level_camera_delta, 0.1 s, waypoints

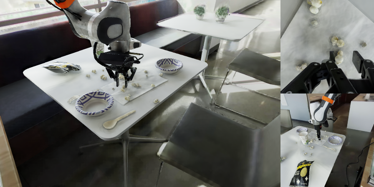R -92 449 711, -3 100 0, -98 -3 20, 37. Camera 473, -1 58 82, 100 2 0

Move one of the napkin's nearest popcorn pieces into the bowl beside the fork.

R506506503500499497499
